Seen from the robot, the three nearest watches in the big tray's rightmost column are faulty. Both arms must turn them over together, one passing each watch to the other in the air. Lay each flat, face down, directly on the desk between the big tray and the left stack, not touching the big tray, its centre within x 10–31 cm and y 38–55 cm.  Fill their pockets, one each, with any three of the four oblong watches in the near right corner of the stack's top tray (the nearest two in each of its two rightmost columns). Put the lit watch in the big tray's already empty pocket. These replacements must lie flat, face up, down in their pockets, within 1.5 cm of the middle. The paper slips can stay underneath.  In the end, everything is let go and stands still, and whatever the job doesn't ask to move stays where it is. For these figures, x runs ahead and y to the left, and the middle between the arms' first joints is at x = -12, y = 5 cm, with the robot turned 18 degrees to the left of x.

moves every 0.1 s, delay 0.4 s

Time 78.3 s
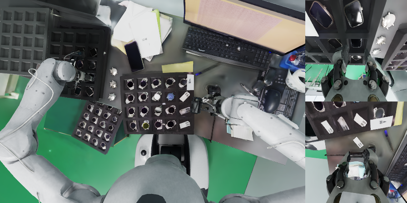C582 R539718251464593509517497599042e613637191 L377729287497600500599503490043e372625219

R539495498501505506500
R536494498501506506500
R524496500501504504500
R521496500501503503500
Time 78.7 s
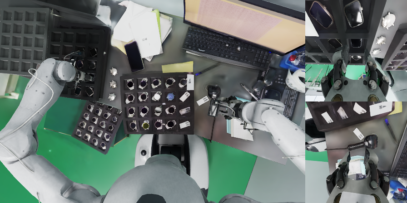C582 R552716248455589511521498598042e616637177 L377729287497600500599503490043e372625219

R519496500501502503500
R520496501501503502500
R516496500500502502500
R511497500
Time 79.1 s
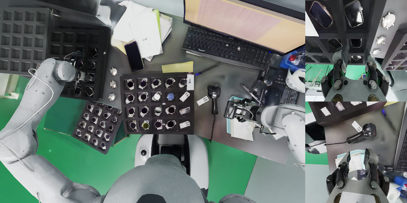C582 R561715247451586514525499597042e616637168 L377729287497600500599503490043e372625219

R510497501501502501500e500494496
R508497501501502502500e500493496
R509500499
R509501498500501501500
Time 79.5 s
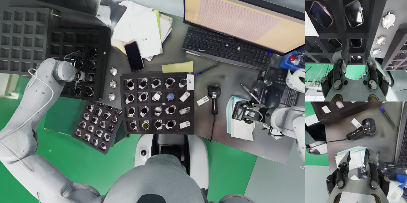C582 R567714246449585515528500596042e616636164 L377729287497600500599503490043e372625219

R508498500
R508499499500501501500
R506498500
R504499500
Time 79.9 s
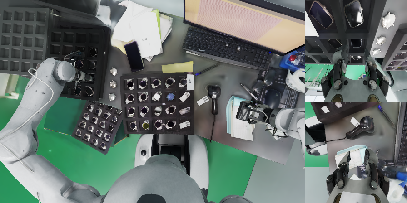C582 R569713246447583517529499596042e616635163 L377729287497600500599503490043e372625219

R502499501
R501499501
hold
R501499501
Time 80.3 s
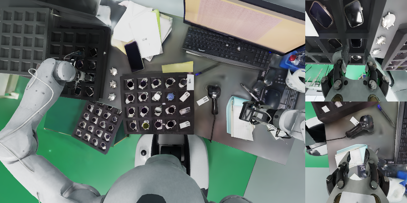C582 R571713245446582517530500595042e616635162 L377729287497600500599503490043e372625220

hold
L500511501501500502500
L500522501501501504500
L500521498500501503500
L499514497
L498508499
L500506499
L500504499500500501500
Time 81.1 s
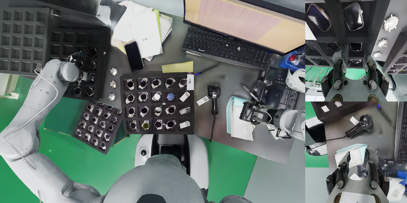C582 R571713246446583518530499595042e616635162 L377735288494600501599506489043e373627221

L500504499500500503500
L499504499499501504500
L499504498499501504500
L500503499500500502495
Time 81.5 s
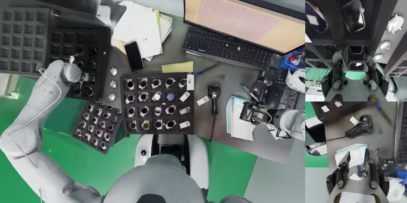C582 R571712246446583518530499595042e616635162 L377737288493600502599507490042e374628222

L500503498500501501495
L500502498500501500490
L501502498500501500490
L502502498500501500490
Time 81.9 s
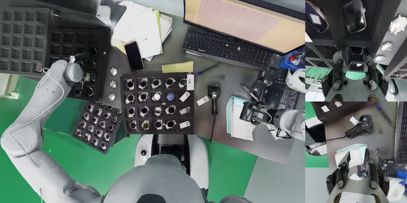C582 R571712246446583518530499595042e616635162 L377737288488599502599512490040e375628222

L503502498499501500490
L503502498499500499495
L503502498500500499495
L502497498500501499495
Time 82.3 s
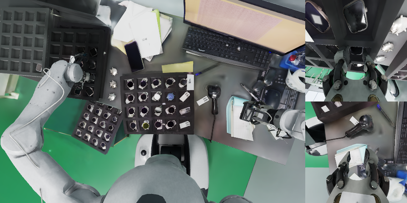C582 R571712246446583518530499595042e616635162 L376737288487599502599513490034e375628222

L502491497499501499505
L502478497
L500468500
L499469502e490489488
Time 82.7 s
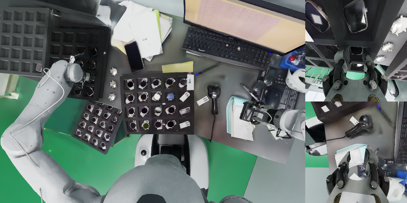C582 R571712246446583518530499595042e616635162 L376737288488599502599512490034e374627222

L500500500
L500500500
L499499496
L499493502
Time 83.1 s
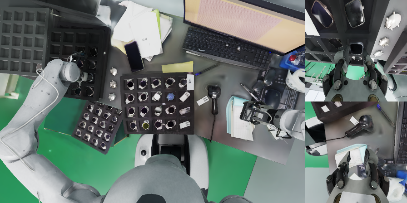C582 R571712246446583518530499595042e616635162 L377727288488599502599512489034e372624220

hold
hold
hold
L505499502499502501500e503499503
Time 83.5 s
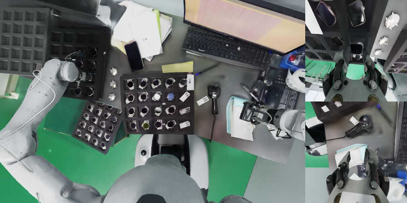C582 R571712246446583518530499595042e616635162 L377727287489599501599512490034e372624219

L520499509500507501500e510500510
L544500519500515500500e519500520
L567501524500522500500e530501528
L587502524500527501500e540502533
L603504519499531500500e549503534
L618506510499534499500e557505533
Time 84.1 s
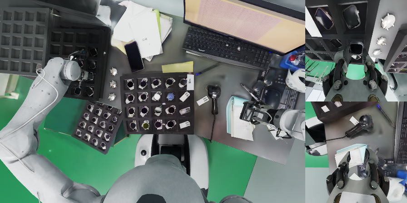C582 R571712246446583518530499595042e616635162 L384727291488599502597512480034e377624223

L626507499499536499500e563506529
L630507485498537499500e567507524
L629507471498537499500e569508517
L621507459498535499500e567507510
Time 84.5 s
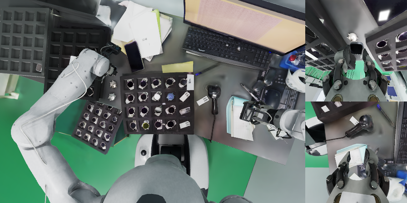C582 R571712246446583518530499595042e616635162 L431728297490599507576512437034e398626235

L609506451498532498500e563507503
L594505448498529498500e555507498
L575504451498524499500e546506495
L555503459498518499500e535505495
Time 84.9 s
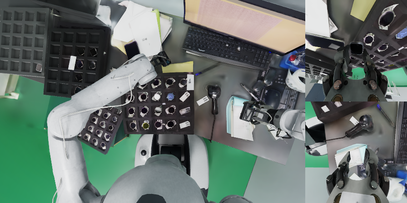C582 R571712246446583518530499595042e616635162 L480731283495600508536509407034e423628240

L531501476499510499500e520502496
L512501491500504500500e508501498
L503501498
hold
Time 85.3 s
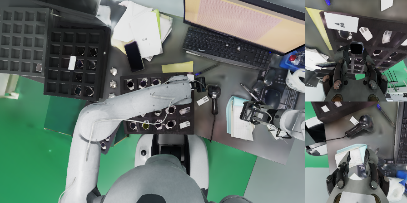C582 R571712246446583518530499595042e616635162 L506732265499600506508506401034e439630240

hold
hold
L495513499
L489525499500500499500
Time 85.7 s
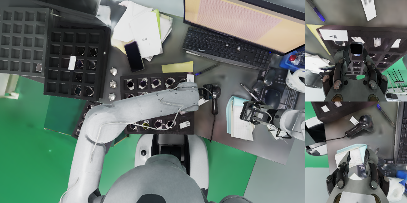C582 R571712246446583518530499595042e616635162 L509733263500600507504507400034e442631239

L490527499
L494521499
L501515500
L503512500e503516498
L504509500e501515498
L504507498
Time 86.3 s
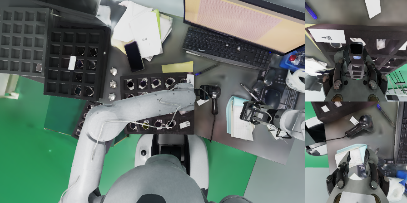C582 R571712246446583518530499595042e616635162 L506740263500600507505507400034e442635239

L501505499
L501504499
L501503500500500500514
L500502500500500500509
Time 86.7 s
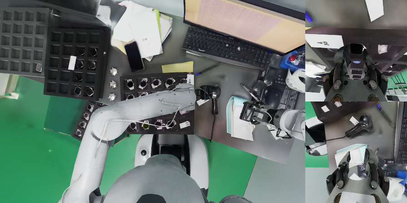C582 R571712246446583518530499595042e616635162 L507744263500600507505507400034e443639238

L500501500500500500506
hold
hold
hold
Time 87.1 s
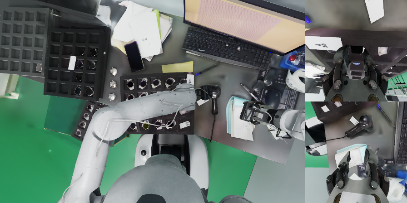C582 R571712246446583518530499595042e616635162 L507745263500600507505507400042e443640238

L499494499
L499487499
L500474500
L501465502e488485504
L501461503e487484504
L501461502
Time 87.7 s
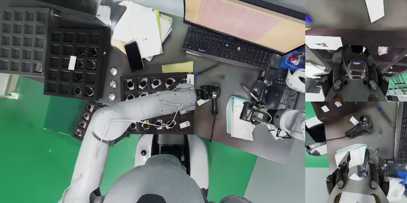C582 R571712246446583518530499595042e616635162 L507743262500600506505506400042e442639238

L501475502
L500490503
hold
hold
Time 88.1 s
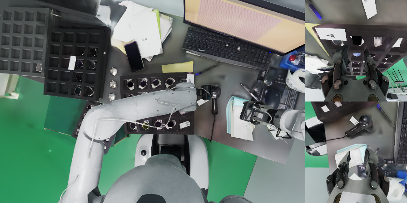C582 R571712246446583518530499595042e616635162 L507730262500600506504506400042e439634239

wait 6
L497500503500499500500e498500500
L487500510500496500500e491500501
L472500520500491500500e481499502
L456501530500487500500e471499503
L441502536500483501500e462499501
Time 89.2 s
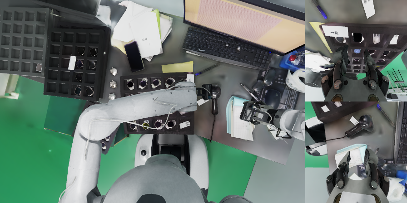C582 R571712246446583518530499595042e616635162 L507727263500600506505506400042e436631240

L427502539499480501500e454499499
L415502538499478500500e448498495
L403502535500475500500e442498490
L394502528500473500500e440498485
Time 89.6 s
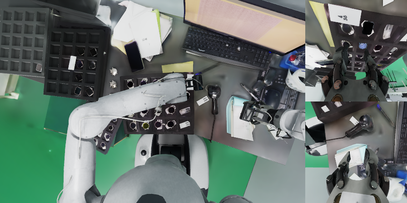C582 R571712246446583518530499595042e616635162 L491728274499600506522507403042e425631241

L389501519499472500500e440498479
L386501509499472500500e441498473
L385501499500472500500e443498467
L387502489500472500500e446498462
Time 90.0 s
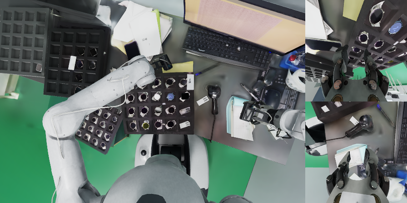C582 R571712246446583518530499595042e616635162 L455728290497600505553506415042e404630238

L394502479499473499500e452499459
L402501472500474499500e458499458
L411502467500476499500e464499457
L423502464500478499500e471499460
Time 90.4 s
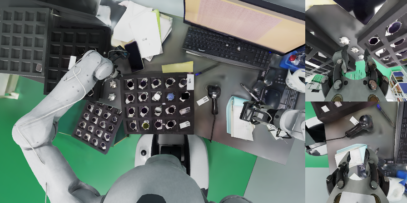C582 R571712246446583518530499595042e616635162 L404728291496600502584505446042e379629224

L437501466500481499500e477500464
L450501469500485500500e483500470
L465501476500489500500e489500478
L480502485500494499500e494500487
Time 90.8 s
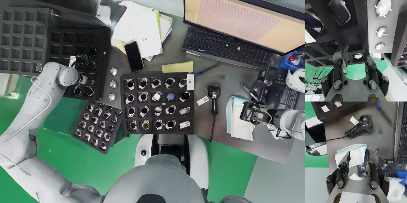C582 R571712246446583518530499595042e616635162 L369729279497600501597504476042e364628210

L493500495e498500495
hold
hold
hold
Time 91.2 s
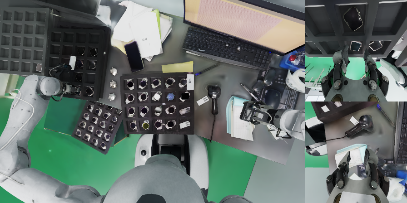C582 R571712246446583518530499595042e616635162 L357729272497600500599503489042e359628202

hold
L497501500500500502540
L494501501500500504540
L491501501500500505540
L490501502500501505540
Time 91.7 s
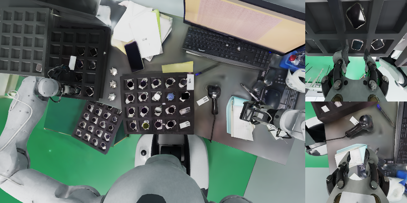C582 R571712246446583518530499595042e616635162 L356729271497600501599503489042e359628201

L489502502500501505535
L488501503500500505522
L487501503500500506508
L487502502500500506500
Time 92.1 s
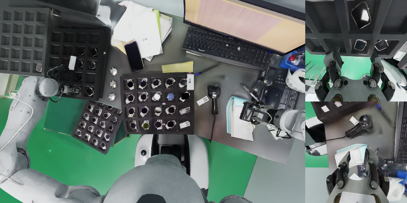C582 R571712246446583518530499595042e616635162 L352729272491600501599509489106e359628202

L490502502500500505500
L492501501500500504500
L496508500
L498514500
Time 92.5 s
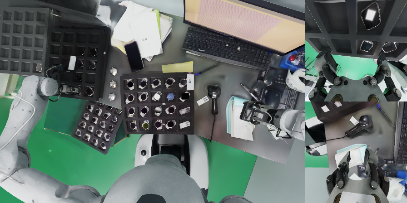C582 R571712246446583518530499595042e616635162 L347730273483599502598517489120e360628203

L499514499
L500511499
L502509499
L504508499
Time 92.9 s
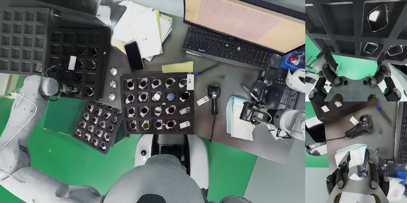C582 R571712246446583518530499595042e616635162 L346733273481598502598519489120e360629204

L503507499
L502507499
L501507499
L501506499
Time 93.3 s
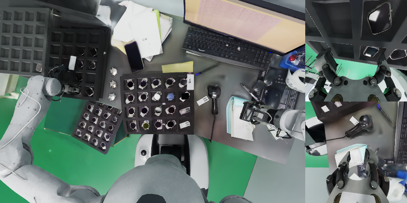C582 R571712246446583518530499595042e616635162 L346735273481598502597519489120e361630205

L500504500
L498502500
L497501502
L497501503
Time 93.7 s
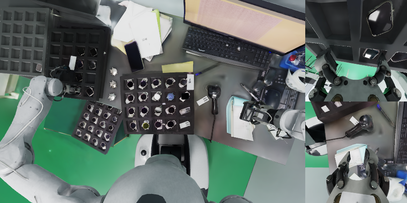C582 R571712246446583518530499595042e616635162 L346737273481598502597519489120e361631206

L498501503
L498501503
L499500502
L500498501
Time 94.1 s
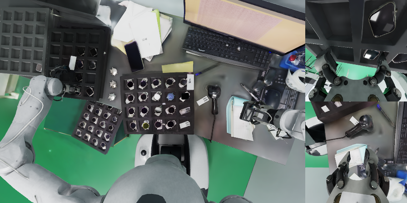C582 R571712246446583518530499595042e616635162 L345738274481598502597519489120e362631206

L501489500
L501480501
L503482501501500498494
L506488501501500496494
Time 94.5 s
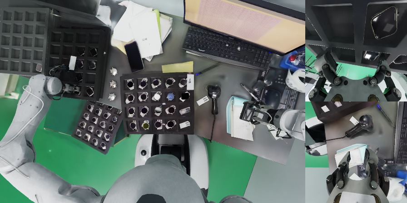C582 R571712246446583518530499595042e616635162 L345737274480598501597520489120e362631207

L512495498500500495488
L516497497500500494488
L513499498500501496488
L509499498500500497488
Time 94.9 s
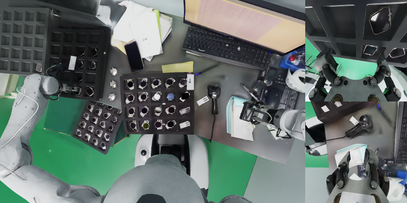C582 R571712246446583518530499595042e616635162 L346731274484599501598516489114e361629204

L510500498499500497488
L510500498499500497488
L509500499500501497488
L507500499500501498488
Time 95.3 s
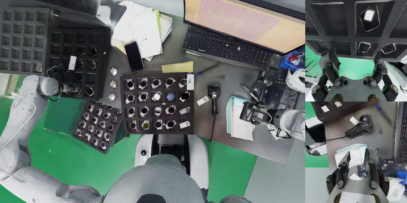C582 R571712246446583518530499595042e616635162 L351731273489599501599511489099e360629203

L505500499500500498488
L506500499500500497488
L506500499500500497488
L506500498500500498488
